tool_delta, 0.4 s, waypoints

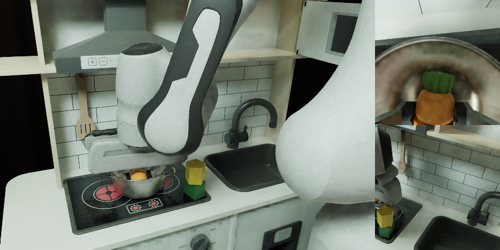R -91 367 584, -7 98 17, 95 1 32, 37. Camera 397, 1 39 92, 100 -4 0

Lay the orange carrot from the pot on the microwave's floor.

R497526392492509496497
